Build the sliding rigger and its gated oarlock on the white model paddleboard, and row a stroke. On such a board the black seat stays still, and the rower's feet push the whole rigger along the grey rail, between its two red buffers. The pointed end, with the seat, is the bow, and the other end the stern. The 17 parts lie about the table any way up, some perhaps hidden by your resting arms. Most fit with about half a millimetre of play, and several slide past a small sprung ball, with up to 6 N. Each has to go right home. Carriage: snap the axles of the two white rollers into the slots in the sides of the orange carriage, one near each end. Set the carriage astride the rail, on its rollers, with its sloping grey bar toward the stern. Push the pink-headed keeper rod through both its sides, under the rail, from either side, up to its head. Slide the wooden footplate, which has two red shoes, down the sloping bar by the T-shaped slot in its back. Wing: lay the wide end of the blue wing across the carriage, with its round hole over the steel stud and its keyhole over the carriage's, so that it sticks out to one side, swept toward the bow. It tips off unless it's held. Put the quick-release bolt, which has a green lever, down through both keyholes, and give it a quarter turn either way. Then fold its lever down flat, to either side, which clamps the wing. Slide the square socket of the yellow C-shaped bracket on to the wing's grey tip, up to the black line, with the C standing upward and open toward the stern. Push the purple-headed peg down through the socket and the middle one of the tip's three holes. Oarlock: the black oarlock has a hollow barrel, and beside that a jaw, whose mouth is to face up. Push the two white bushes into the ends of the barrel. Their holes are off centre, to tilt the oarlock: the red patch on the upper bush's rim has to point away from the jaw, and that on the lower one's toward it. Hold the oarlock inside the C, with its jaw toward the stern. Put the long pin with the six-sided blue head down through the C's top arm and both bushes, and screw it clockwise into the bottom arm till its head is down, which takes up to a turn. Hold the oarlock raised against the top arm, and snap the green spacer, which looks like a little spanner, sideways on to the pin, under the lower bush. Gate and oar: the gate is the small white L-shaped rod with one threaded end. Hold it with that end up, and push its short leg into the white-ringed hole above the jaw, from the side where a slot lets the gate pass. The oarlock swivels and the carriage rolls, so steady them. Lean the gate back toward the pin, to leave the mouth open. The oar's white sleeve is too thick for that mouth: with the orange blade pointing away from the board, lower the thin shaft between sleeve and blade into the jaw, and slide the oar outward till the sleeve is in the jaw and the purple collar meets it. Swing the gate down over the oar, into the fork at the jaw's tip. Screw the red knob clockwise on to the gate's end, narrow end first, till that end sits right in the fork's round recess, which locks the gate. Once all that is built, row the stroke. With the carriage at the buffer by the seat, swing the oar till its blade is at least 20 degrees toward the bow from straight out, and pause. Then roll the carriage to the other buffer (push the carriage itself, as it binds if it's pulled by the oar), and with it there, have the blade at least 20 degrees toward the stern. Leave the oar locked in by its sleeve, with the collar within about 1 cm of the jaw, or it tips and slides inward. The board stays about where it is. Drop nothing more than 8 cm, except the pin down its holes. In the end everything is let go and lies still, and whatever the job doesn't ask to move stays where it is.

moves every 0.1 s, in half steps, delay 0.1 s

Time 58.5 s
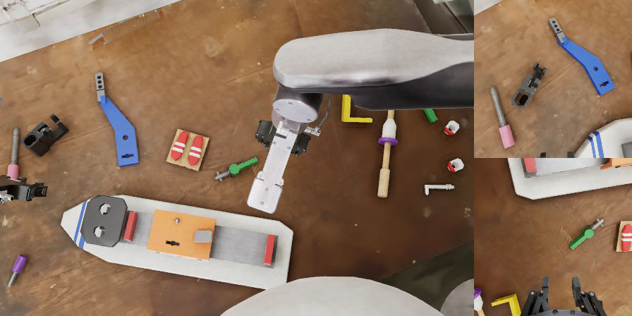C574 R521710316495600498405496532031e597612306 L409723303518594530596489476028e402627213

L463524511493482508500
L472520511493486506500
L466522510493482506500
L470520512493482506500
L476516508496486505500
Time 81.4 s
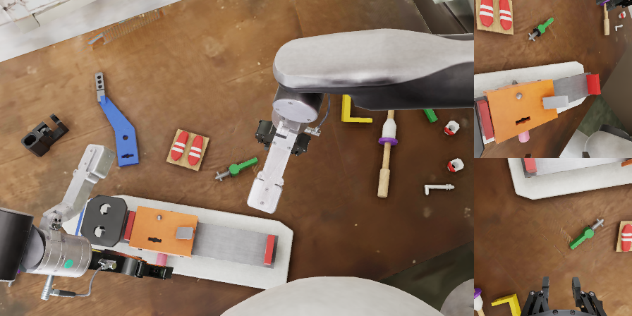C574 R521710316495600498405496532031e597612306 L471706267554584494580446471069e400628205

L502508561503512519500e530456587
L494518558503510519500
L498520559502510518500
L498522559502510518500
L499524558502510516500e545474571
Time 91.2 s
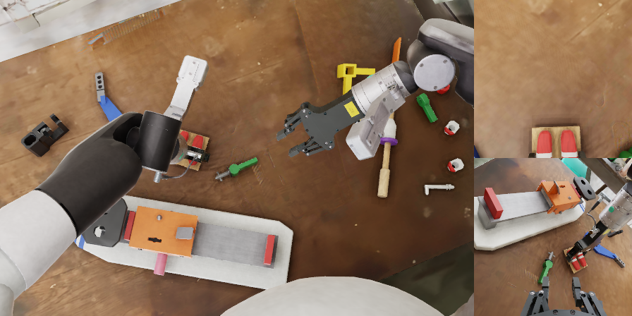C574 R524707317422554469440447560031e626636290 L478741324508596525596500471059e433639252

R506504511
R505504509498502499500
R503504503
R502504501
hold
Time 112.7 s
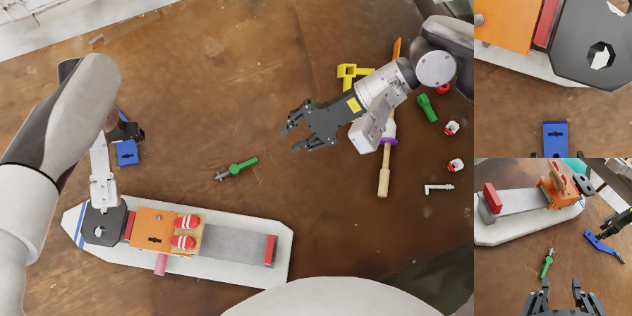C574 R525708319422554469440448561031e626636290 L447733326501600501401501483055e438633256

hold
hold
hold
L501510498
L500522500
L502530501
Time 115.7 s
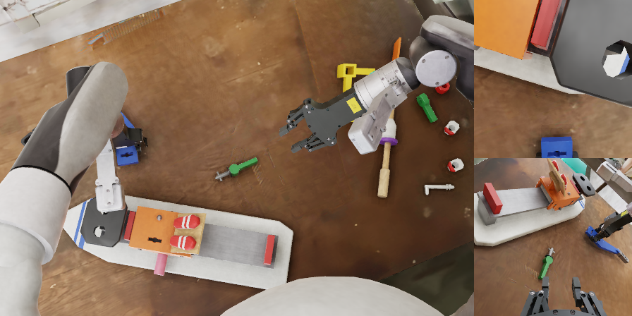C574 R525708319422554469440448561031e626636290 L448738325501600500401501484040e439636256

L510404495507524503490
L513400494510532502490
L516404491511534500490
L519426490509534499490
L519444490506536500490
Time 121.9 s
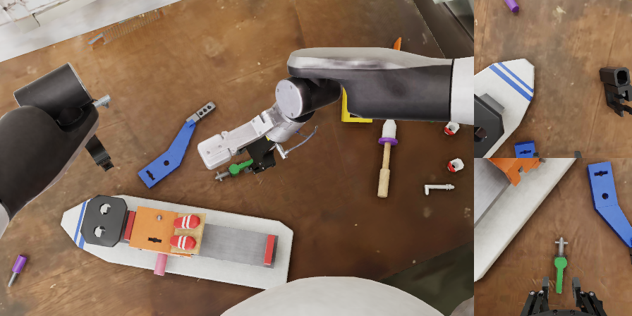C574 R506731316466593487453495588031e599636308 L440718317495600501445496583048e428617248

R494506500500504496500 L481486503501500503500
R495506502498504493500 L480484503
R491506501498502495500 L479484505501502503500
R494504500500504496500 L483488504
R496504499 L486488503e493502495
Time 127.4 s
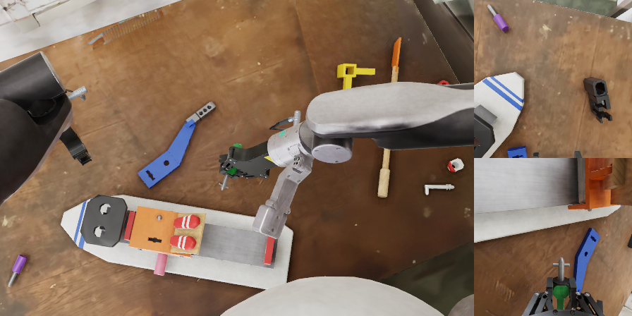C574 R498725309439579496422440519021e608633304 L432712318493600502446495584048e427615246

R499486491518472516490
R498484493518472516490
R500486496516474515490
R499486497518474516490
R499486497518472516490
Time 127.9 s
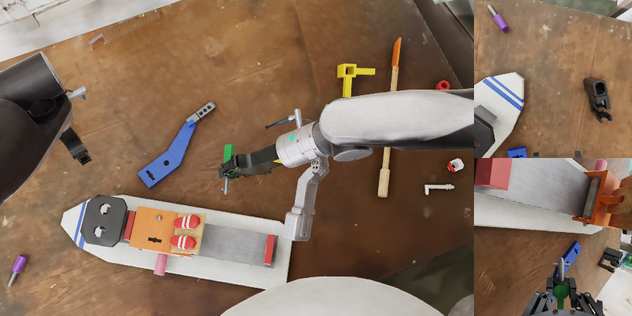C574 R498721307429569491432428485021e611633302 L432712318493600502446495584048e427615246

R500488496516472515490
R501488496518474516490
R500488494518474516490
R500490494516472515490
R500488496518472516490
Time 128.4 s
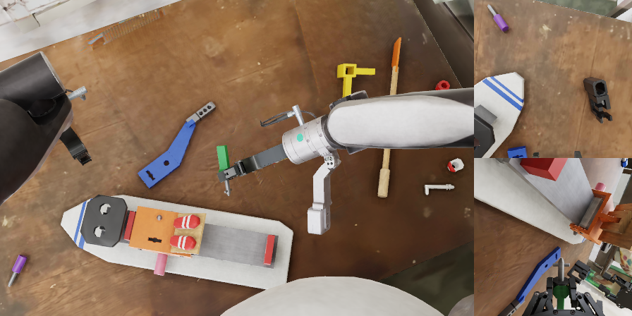C574 R497718305423561481451424456021e612634302 L432712318493600502446495584048e427615246

R500488494518472514490
R499490491516472513490
R498488495516472515490
R498488495518472516490
R498488495518472516490
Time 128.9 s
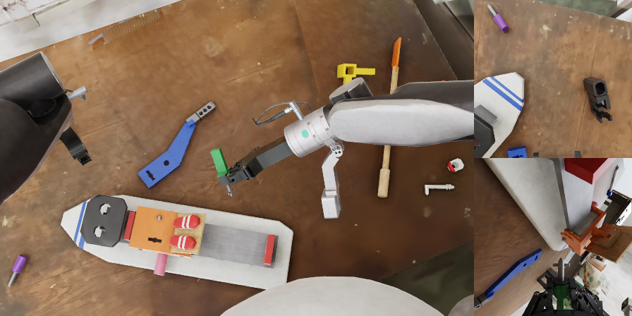C574 R497715304421554470477429434021e611634303 L432712318493600502446495584048e427615246

R498488493518472516490
R498488493518472516490
R498488493518472516490
R498488493518472514490
R498488493518472514490 L524492492498502495482
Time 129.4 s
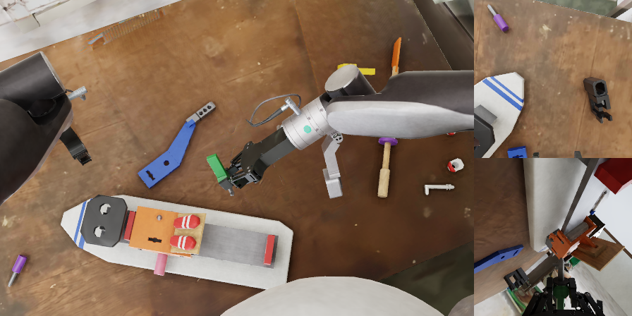C574 R497712301424549457506440420021e608634305 L432712318493600502446495584048e427615246

R496486494518472516490 L548482487496502488482
R497488497516474515490 L563474486495500485489
R497488497515478512490 L564472484495498485500
R497490497512482509490 L557476486496500488500
R497488497511482511490 L555476485496500488500
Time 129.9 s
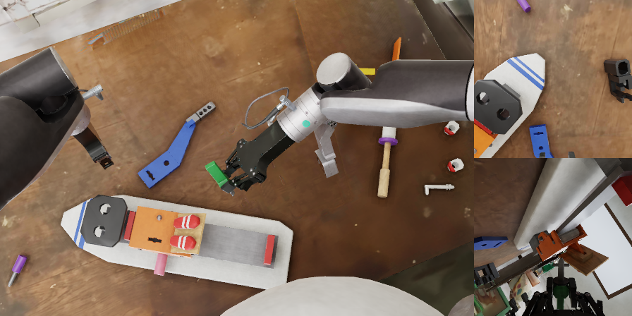C574 R497709300429547448530453417021e604633307 L447707314505600498447505585031e426612245

R497488497513480511490 L562474484495498485500
R497490497512482509490 L557476486497498486500
R497490497510484508490 L557476486497500486500
R497490497510484508490 L562474484495500485500
R499492497510486508490 L558476484494500487500
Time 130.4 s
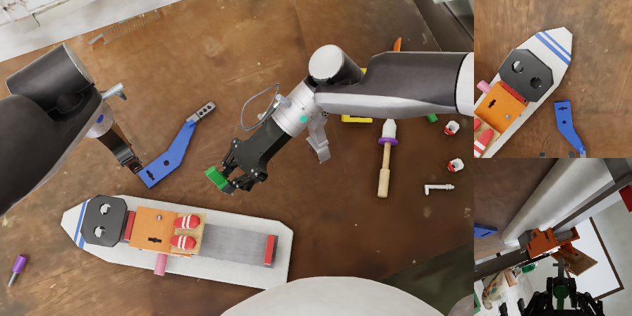C574 R497708299433547442545463419021e601633308 L461701310517598494447514584031e426611244

R498494499505494504490 L558478484494500487500
R497496501 L564476484495500485500
R497496501 L560476485497500486500
R500496500 L557478486496500488500e510486502
R499496502 L553480486496498488500e512484503
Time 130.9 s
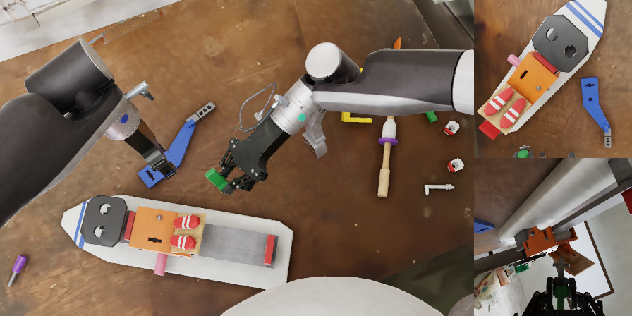C574 R497707298435547440549467420021e600633308 L478695305531594489449526582031e427610245

L542484491497500492500
L533488492497500492500
L521492495
L517494494
L520494493497500497500
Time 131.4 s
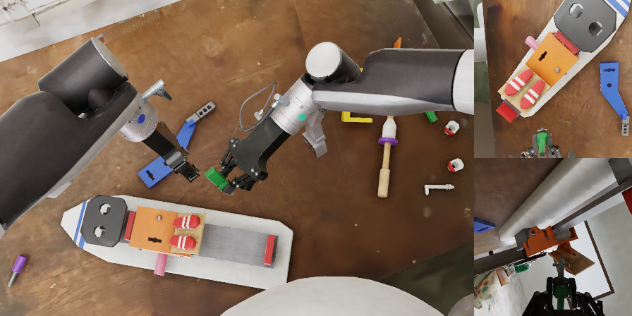C574 R497707298435547440549467420021e600633308 L485692304536593488450530582031e428608245

L519494495498500495500
L516496498e508488501
L515498495499500497500e510486502
L510496495499502497500
L512496498
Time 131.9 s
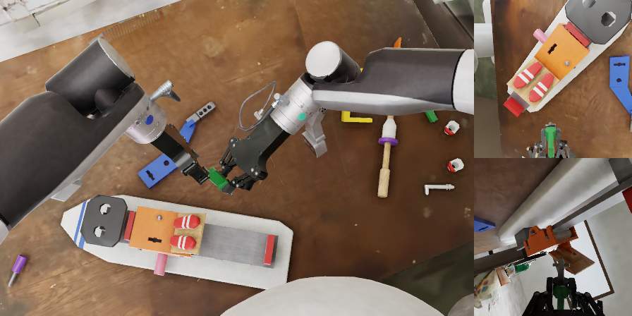C574 R496707299435547440550467420021e600632308 L489690302539591486452533581031e429607245

L514496497
L509496499
L504498500
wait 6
L503508499
L508518497497498501500
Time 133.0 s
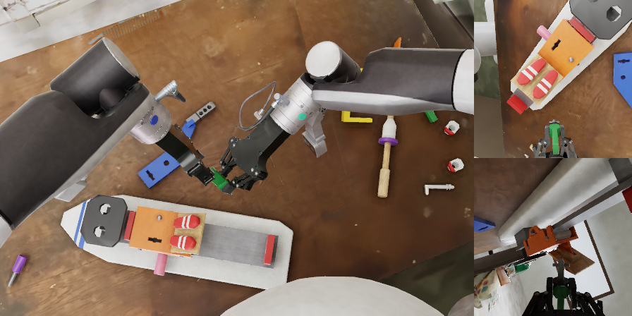C574 R496707299435547440550467420021e600632308 L491690302540591487452533581031e430607246

L512526492
L514528493497500503500
L509520493e514498508
L509516493e510496506
L503514497
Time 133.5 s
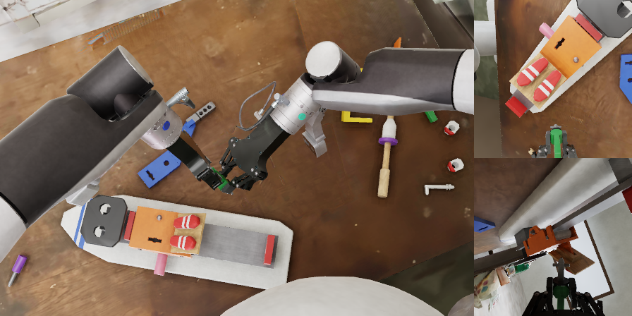C574 R496707299435547440550467420021e600632308 L493695301538591485451534580031e432608248

L506516496
L504512495
L504512495
L506514496
L506512496
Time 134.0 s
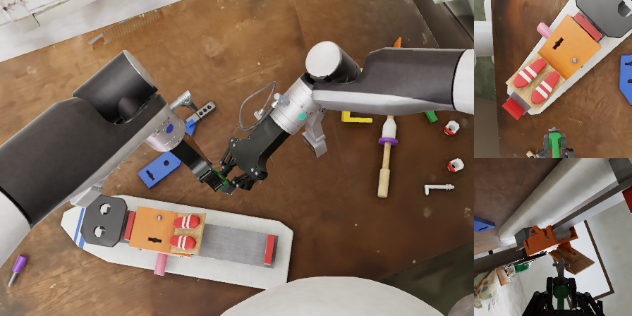C574 R496707299435547440550467420021e600632308 L494697301538591485450533580031e432608248

L504510495498500499480e507496503
L504510495500500500480e507496503
L498506499501502503477
L501502498500502500487
R500500500500500500514 L501502498500500500493
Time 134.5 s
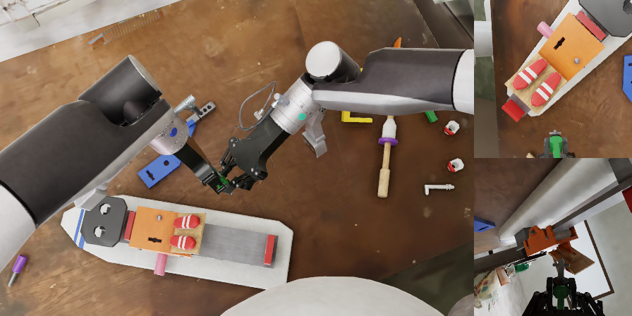C574 R496707298435547440550467420021e600632308 L495698301538591485451534580008e433608249

R500500500500498500510 L501502498500500500493
R500500500500498500507 L501502498500500500493
hold
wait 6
R509496506
R516490513
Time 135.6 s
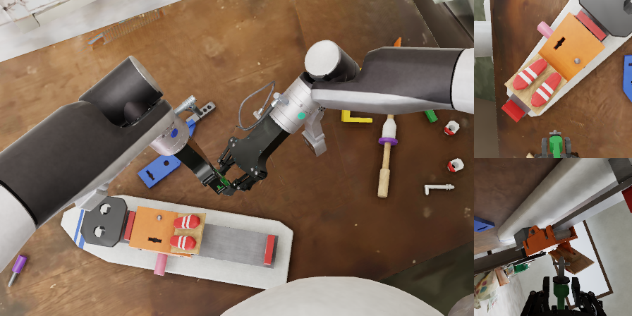C574 R497707298435547440550467420030e600632308 L495699300538591485451534580008e433608249

R525484525
R529480531
R523486535505502498500
R516494536508500497500
R500510543514496491500
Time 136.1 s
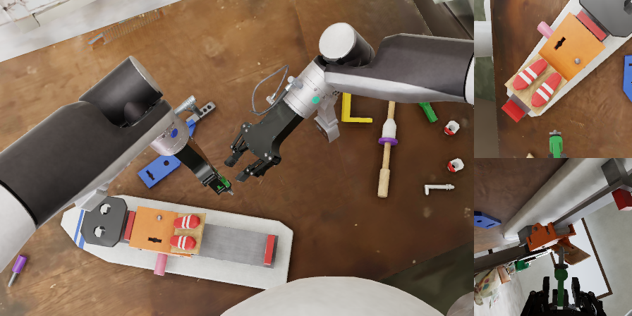C574 R503703306436549440551468420030e600630308 L495699300538591485451534580009e433608249

R485528550522494487500
R472534549526492484500
R469540550526490482500
R477524530517494490500
R477526532519494490500
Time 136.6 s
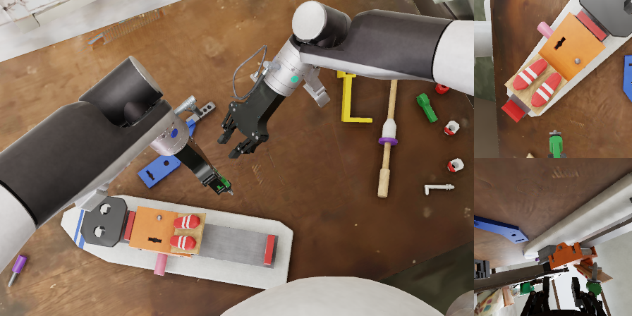C574 R497711317447567448553478418030e589628311 L495699300538591485451534580009e433608249

R475538546525492486500
R477524530517494490500
R479526531517494490500
R475538546526494484500
R477528530517496490500
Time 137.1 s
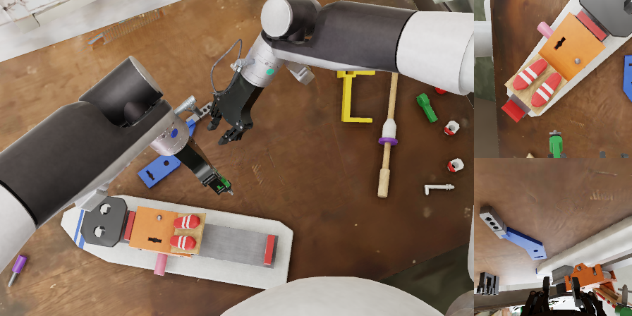C574 R492720328459582460556488418030e577627313 L495699300538591485451534580009e433608249

R478528528515494489500
R479538543523492485500
R478528528517494490500
R482524523514496491500
R485526528515494489500e465522497
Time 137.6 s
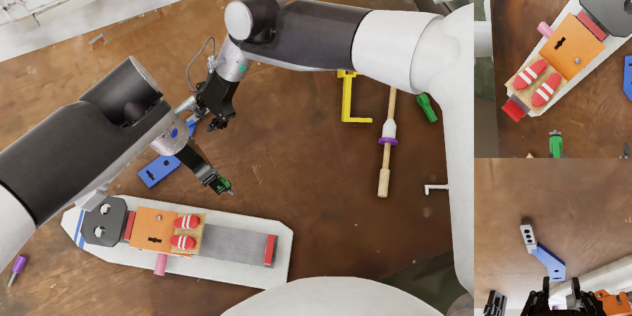C574 R487726336469591472559495420030e565628313 L495699300538591485451534580009e433608249

R484524524514494491500e467524496
R483520517509498495500
R492512510505498498500
R495512507506498496500
R496512511506498496500
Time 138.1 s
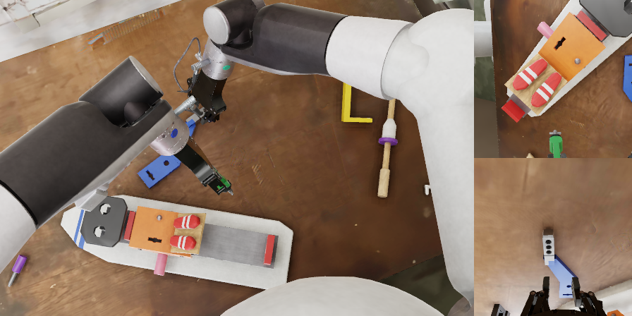C574 R484730340475594479562499421030e558631312 L495699300538591485451534580009e433608249

R492512510506498496500
R496512509506500496500
R495510507503500497500
R496510509503498497500
R496510509506498496500
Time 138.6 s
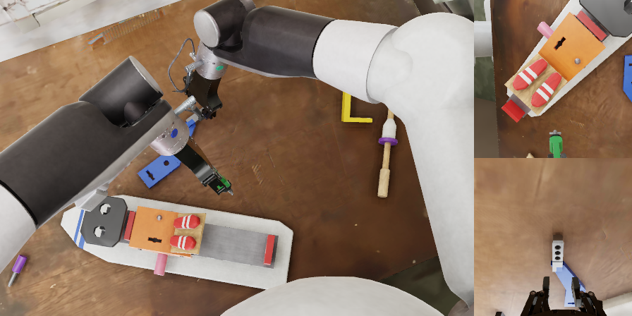C574 R483732343478596483563501422030e554632311 L495699300538591485451534580009e433608249

R497508503
hold
hold
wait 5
R499510497
R497518497
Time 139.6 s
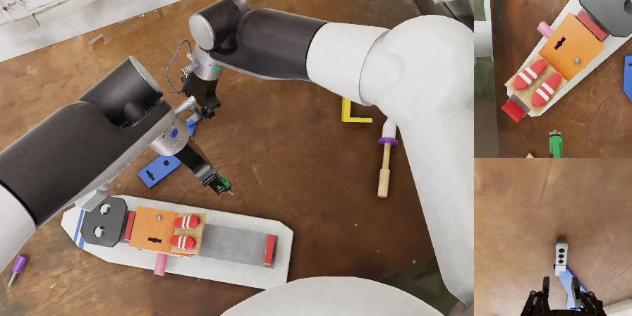C574 R482733344479597485563502423030e553633311 L495699300538591485451534580009e433608249

R496526494
R496528494
R498520495
R498516495
R497514497
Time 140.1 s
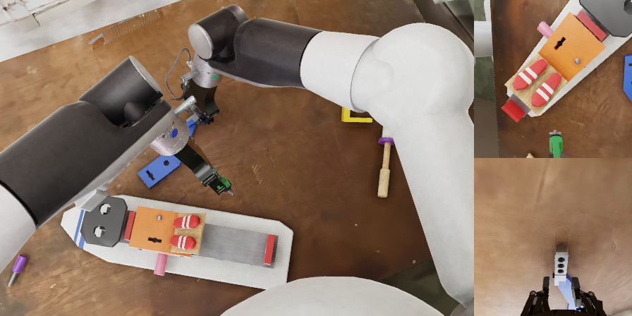C574 R481739343479597485563501422030e551637310 L495699300538591485451534580009e433608249

R497514497
R498510499
R497510497
R497512497
R497510497
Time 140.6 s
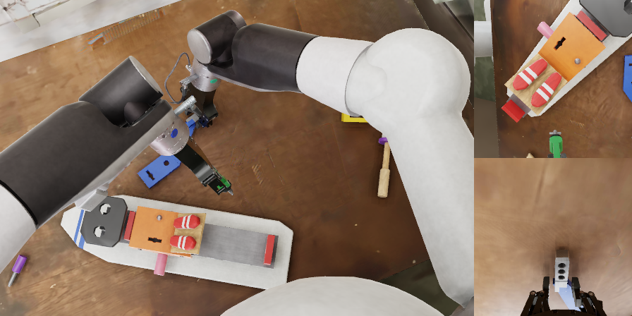C574 R481742342479597485563501423030e550639310 L495699300538591485451534580009e433608249

R499506497498500499488
R498504499498500499488
R499502497498500499474
R499502497500500500480
R499500497500500500485
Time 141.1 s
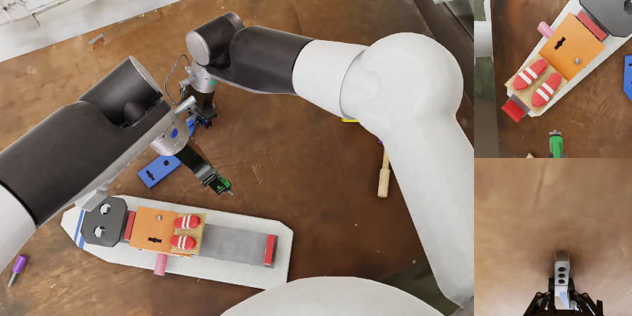C574 R480743342480597485563501422016e549640309 L495699300538591485451534580009e433608249

R501500498500500500485
R501500498499498502485
hold
hold
hold
hold
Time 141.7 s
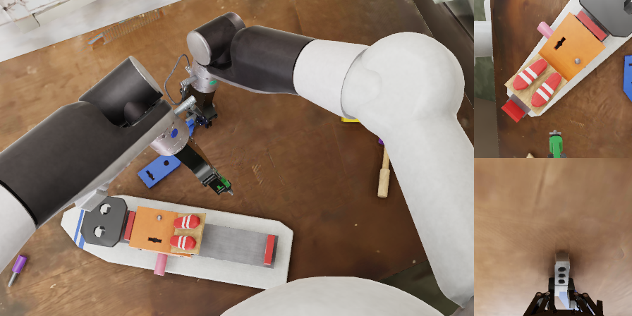C574 R480743342479597485563501423016e549640309 L495699300538591485451534580009e433607248

R501486498 L485476488
R501472498 L474452474
R497450501 L460430465502502501492
R494438498500498500490 L454422458
R490428494499494502490 L452438458503502503492
R485424490501490503490 L452458458e478452442
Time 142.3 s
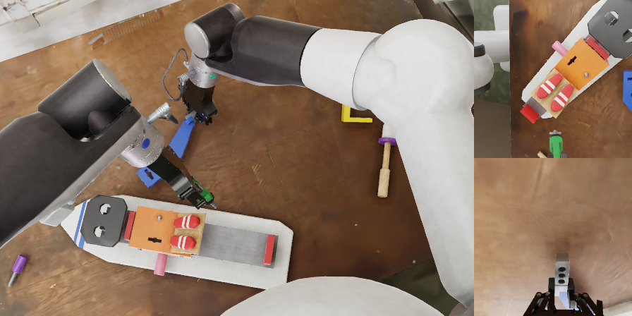C574 R480732340480597483565500424016e552633310 L486684290537592484452533581009e426599237

R487432490501490503490 L461470463e485460451
R487434489499490502490 L464480471504502501492
R487430484499488502490 L467488470
R484426485501486503490 L468488468
R483426483501484503490 L481492482
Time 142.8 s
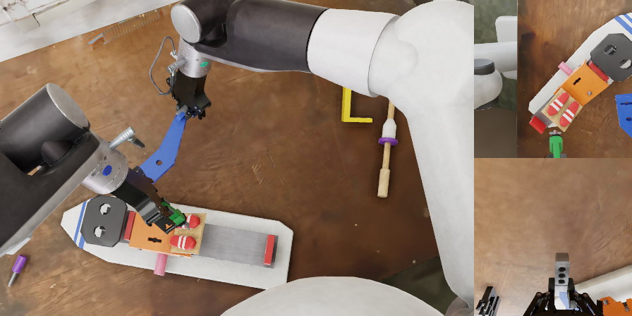C574 R478716336481596480573500432016e553622310 L477680281536592485452532582009e421593227

R481428477501482503490 L495496496
R480430475501482503490e489452485
R476434469501476503490e481456482
R475440466502470501490
R477456472502478501490
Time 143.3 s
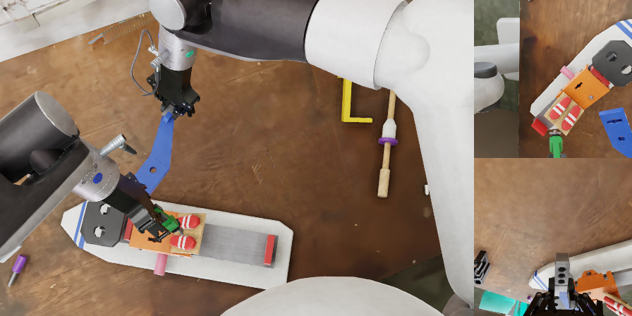C574 R473700328484596476586501448016e550614307 L476680280536592485452532582009e420592225

R474480468502476501490
R470496456502468501490
R469526453501468498490
R474546462501474496490
R480546469501480498490e460518486
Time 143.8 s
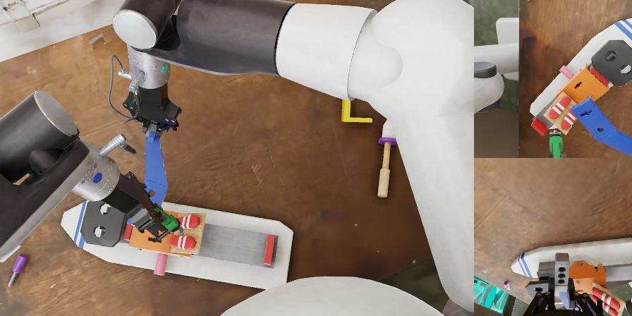C574 R467703318491596475596501471016e543614304 L476679281536592485452532582009e420592225

R485540479501486498490e468514488
R492534488503490499490
R492530488500492500490
R494524489501492498490
R494520493501494498490
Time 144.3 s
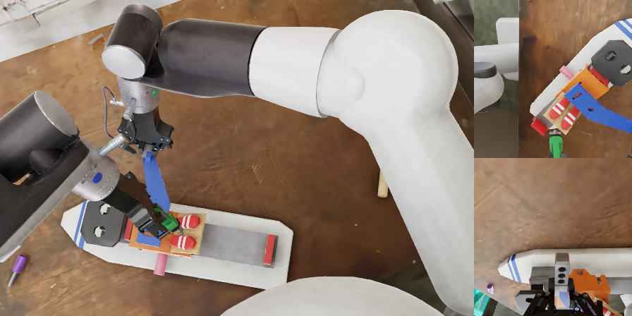C574 R464711314495597475598500481016e537619302 L476679281536592485452532582009e420592225

R495514496
R496512499
R496512499500498500490
R498512499
R498512499
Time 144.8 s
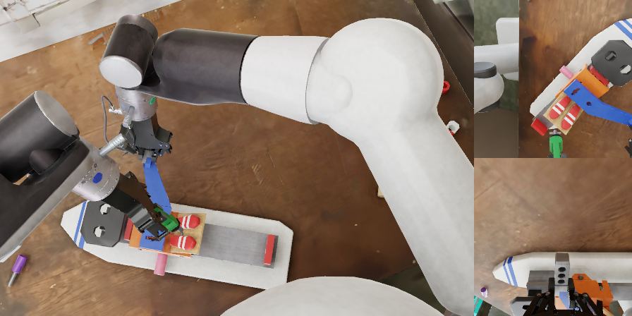C574 R464715313496596474599500483016e535621302 L476679281536592485452532582009e420592225

R497510501
R497504501
hold
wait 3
R497502503
R497504503501500503490
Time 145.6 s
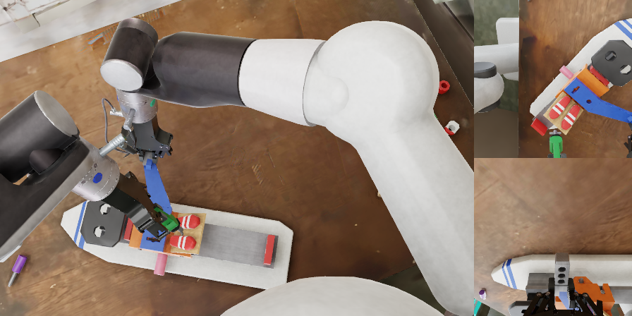C574 R463716313495597474599500483016e534622302 L476679281536592485452532582009e420592225

R499506502
R502506501
R502506501
R500506500
R500504500
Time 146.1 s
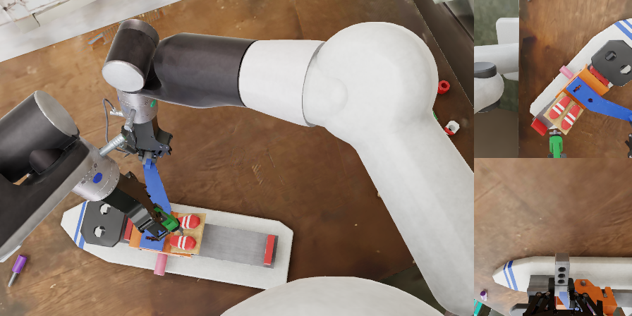C574 R463717314495597475599501483016e534623302 L476679281536592485452532582009e420592225

R500506500
R499506502
R500506500
R500504500
R500504500
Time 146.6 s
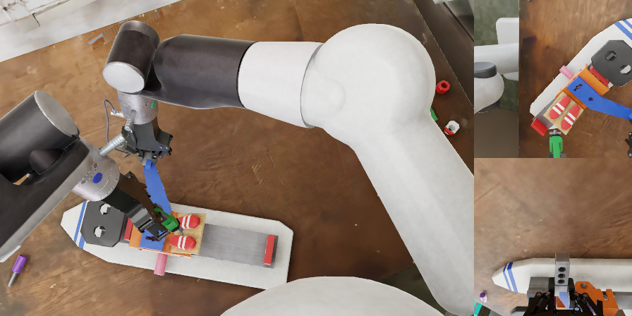C574 R463718314494597475599501483016e534624302 L476679281536592485452532582009e420592225

hold
hold
hold
hold
L496500500504492500492
L494500500509484499492
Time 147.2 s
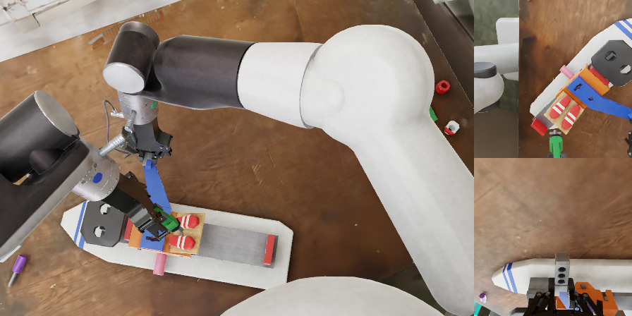C574 R463719314495597475599501483016e534624302 L476680281536592486452531582009e419592224

L493498497512476496492
L491498494513470494492
L490502494510468497492
L490504494508468501492e485496455
L490508494505468504493e496486466
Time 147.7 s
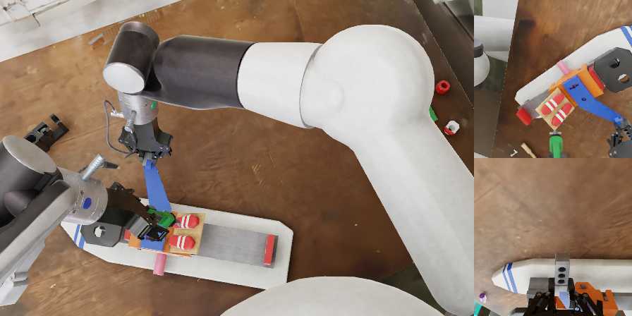C574 R463719314495597475599501483016e534624302 L474680280539592507431524568008e412594213

L485510494503468508493
L488514493498470510493
L490516494496472511493
L489522496494472515493
L490524494492472516493
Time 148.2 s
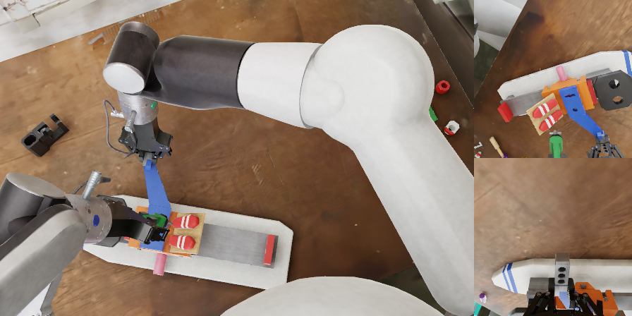C574 R463719314495597475599501483016e534624302 L471685279526595515412517544008e415589211

L488526493488476519493e527482534
L487528495486478520493e528490543
L494534493482480519493
L493534495482482519493
L492522499489490513493
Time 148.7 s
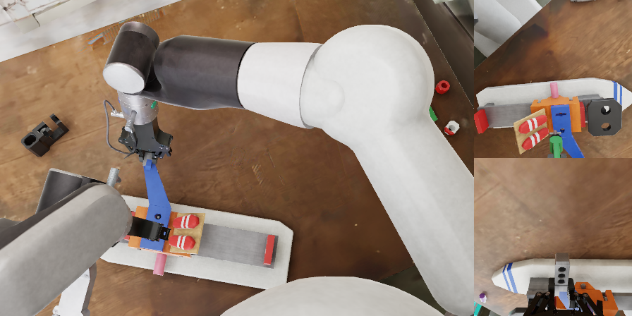C574 R463719314495597475599501483016e534624302 L468691278509599507403507524008e423585219

L493516502494496509493e495520524
L496518499495494507493e483530521
L506520496495494502493
L503516499495496502492
L500514500
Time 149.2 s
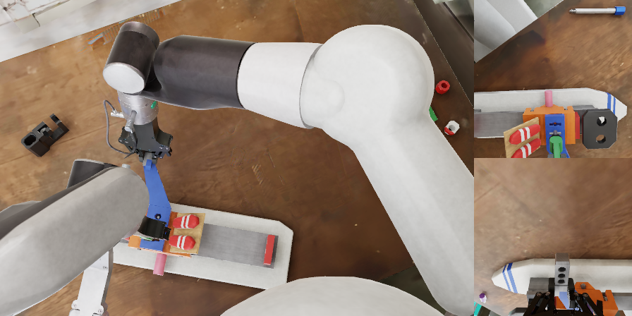C574 R463719314495597475599501483016e534624302 L467696277501600502402501518008e425587226

L498516499e479528509
L500516500e474534507
L505510498
L502504501
hold
